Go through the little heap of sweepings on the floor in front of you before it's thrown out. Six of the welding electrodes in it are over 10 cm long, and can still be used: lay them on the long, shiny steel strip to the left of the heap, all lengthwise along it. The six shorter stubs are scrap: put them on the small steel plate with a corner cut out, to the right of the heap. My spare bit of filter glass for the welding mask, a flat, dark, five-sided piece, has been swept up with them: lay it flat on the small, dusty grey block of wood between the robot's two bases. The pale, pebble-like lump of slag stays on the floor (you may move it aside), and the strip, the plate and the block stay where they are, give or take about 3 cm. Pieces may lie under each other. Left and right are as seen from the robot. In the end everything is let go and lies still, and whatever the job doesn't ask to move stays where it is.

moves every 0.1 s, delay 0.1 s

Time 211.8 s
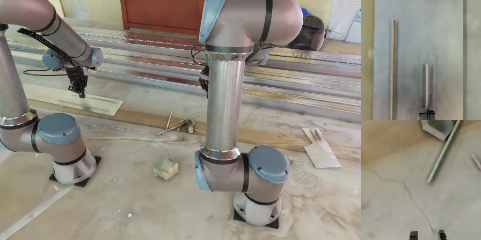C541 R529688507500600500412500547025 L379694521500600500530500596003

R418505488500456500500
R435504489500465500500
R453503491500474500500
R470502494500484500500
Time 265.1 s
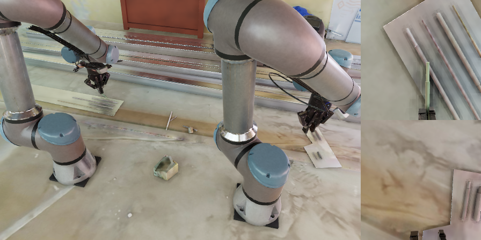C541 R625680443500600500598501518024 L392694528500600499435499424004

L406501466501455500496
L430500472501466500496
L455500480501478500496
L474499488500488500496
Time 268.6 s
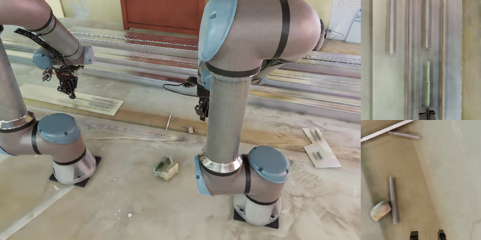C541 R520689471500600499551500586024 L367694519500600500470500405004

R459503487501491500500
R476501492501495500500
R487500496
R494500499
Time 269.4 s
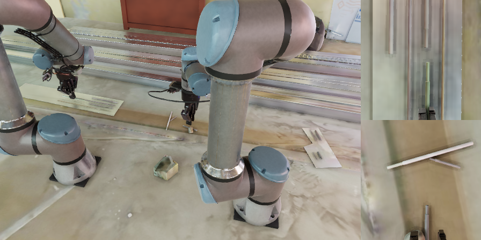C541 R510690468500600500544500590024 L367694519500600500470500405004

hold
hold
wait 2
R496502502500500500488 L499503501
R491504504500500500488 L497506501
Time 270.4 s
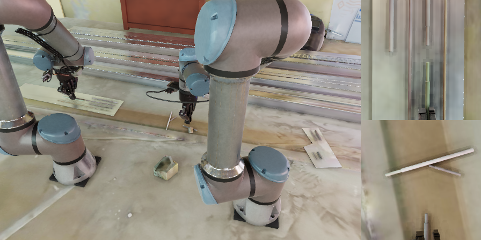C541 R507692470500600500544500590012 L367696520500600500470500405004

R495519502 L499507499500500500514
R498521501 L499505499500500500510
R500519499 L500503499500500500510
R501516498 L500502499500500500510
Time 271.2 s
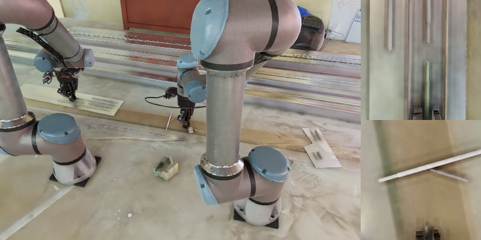C541 R506698470500600501544499590012 L366697519500600500470500405014

R502502498 L504483502500501500510
R501501498 L509483504500503500510
R501501499499500500488 L513484506500504500510
R501501499499500500488 L516484507500506500510
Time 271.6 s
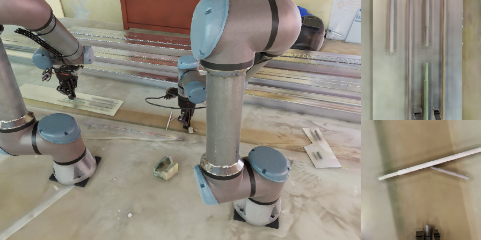C541 R506699470500600500544499590012 L367693520500600499469499405019

R501501499499500500488 L518485507500506500505
L519485507500507500500
R500500500500500500493 L519485507500507500500
L519485506500507500500
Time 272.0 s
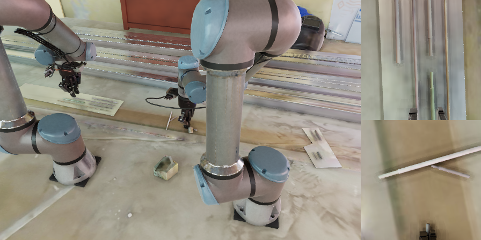C541 R507699470500600500544500590004 L372690521500600499464499407024

L515488505501505500500
R501499501 L514489505501505500500
R501499503 L513490504501504500500
R502498504 L512491504500504500500
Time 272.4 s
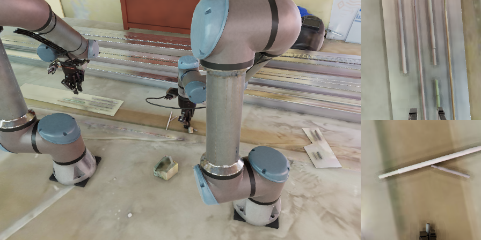C541 R507699470500600500544500590004 L375687522500600500460500408024

R502493504 L514489504500505500500
R501488503 L516488505500505500500
R500484503 L518487505500506500500
R500481502 L519486505500506500500
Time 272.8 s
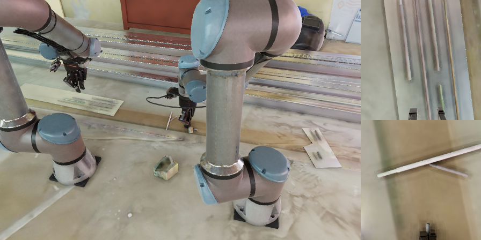C541 R507698470500600499544500590004 L379685523500600500457500410024

R500480502 L519486505500506500500
R500480502 L520485505500507500500
R500484502 L515488504500505500500
R499489502 L511492503500504500500
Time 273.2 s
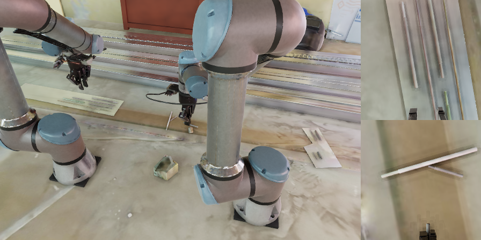C541 R507693470500600499544500590004 L383682524500600500453499412024

R499493502 L506495502
R499495502 L503497501
R499497502 L502498501
R499497502 L501498501
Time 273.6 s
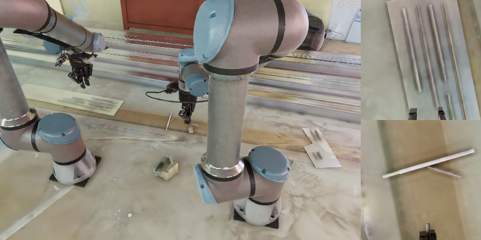C541 R507692470500600499544500590004 L384681525500600499451499413024

R500498501
hold
hold
hold
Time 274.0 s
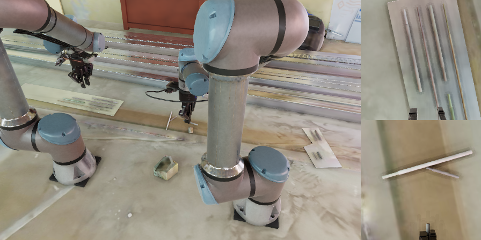C541 R507692470500600500544500590004 L385680525500600500451499413024

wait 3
R503501501
R511501505500503500496
R526501510500506500496
R544501517500509500496
R563501522500513500496
R581501525500516500496
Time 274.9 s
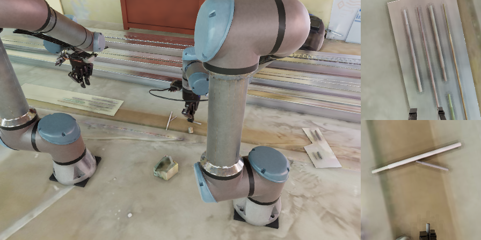C541 R514692473500600500549500587004 L385680525500600500451499413024

R599501525500520500496
R615502522500523500496
R628502516500526500496
R602502509500520500496
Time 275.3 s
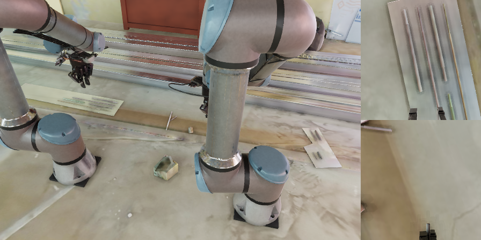C541 R538692479500600500563500578004 L385680525500600500451500413024

R609502501500522500496
R616502492500523500496
R630502481500527501496
R605501481500521501496
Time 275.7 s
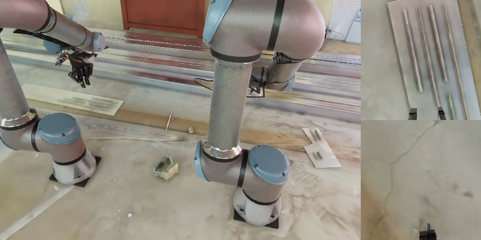C541 R566692479501600500576499565004 L385680525500600500451500413024

R609502471500523501496
R611502460500524500496
R618502448500527500496
R593502455500522500496
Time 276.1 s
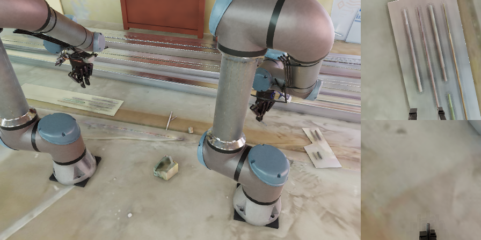C541 R593693472500600500588500548004 L385680525500600500451499413024

R592502447500522500496
R588502439500523500496
R589502430500524500496
R585502424500524500496
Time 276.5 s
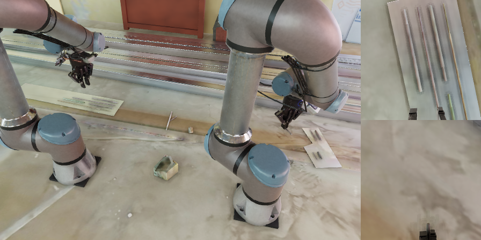C541 R616693459500600500595500530004 L385680525500600500451499413024

R577502423500523500496
R565502426500521500496
R552502434500519500496
R540502445500515500496
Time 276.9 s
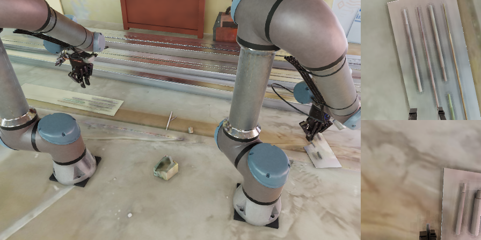C541 R634694441500600500599500512004 L385680525500600500451499413024

R527501459500511501496
R517501473500507501496
R509501484500504501496
R504501492
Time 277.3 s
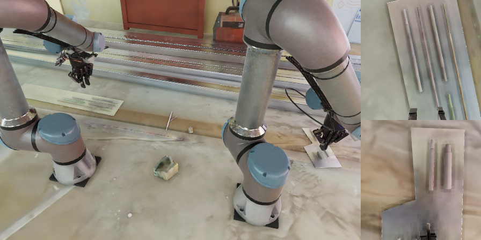C541 R640694431500600500600500504004 L385680525500600500451499413024

R502500496
R501500498
hold
hold
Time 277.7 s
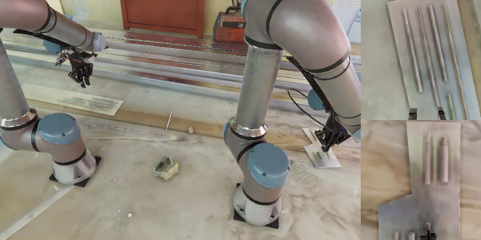C541 R641694430499600500600501503004 L385680525500600500451499413024

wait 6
L506501501500502500500
L521502504500507500500
L546504507500514500500
L575506509500524500500
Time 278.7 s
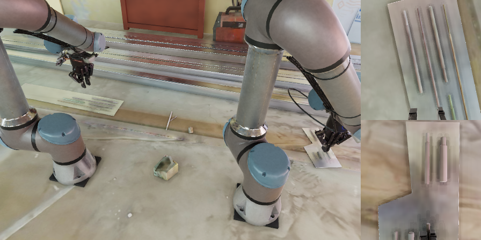C541 R641694430500600500600500503004 L387681525500600499448499415024

L604508508500533500500
L631510502500541500500
L608508500500534500500
L622509490501538499500
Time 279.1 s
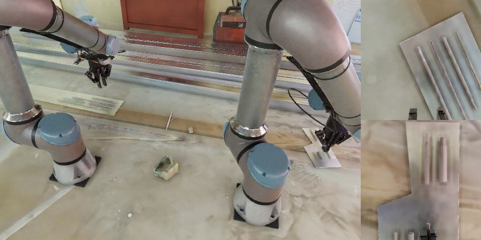C541 R641694430500600500600500503004 L412683527499600499427499432024

L633511477501542499500
L608509479501534499500
L621510465500539500500
L626511452500541500500
